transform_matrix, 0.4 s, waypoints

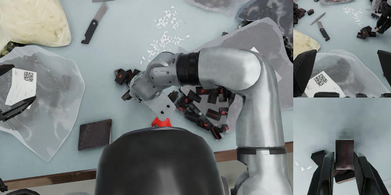R 239 26 32, 13 10 -99, -63 78 0, 22. L 250 276 160, 48 -78 -39, -85 -53 2, 82. Camera 109 18 698, 16 -1 -99, -9 -100 0
right matrix: -0.765 -0.631 0.127 0.239 -0.622 0.776 0.104 0.026 -0.164 0.001 -0.986 0.032; gripper: 0.022
left matrix: 0.221 -0.848 0.481 0.250 -0.323 -0.529 -0.785 0.276 0.920 0.018 -0.391 0.160; gripper: 0.082

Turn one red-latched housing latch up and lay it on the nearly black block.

right matrix: -0.725 -0.686 0.061 0.236 -0.638 0.703 0.315 0.036 -0.259 0.190 -0.947 0.081; gripper: 0.009
left matrix: 0.222 -0.848 0.481 0.250 -0.323 -0.529 -0.785 0.276 0.920 0.019 -0.391 0.160
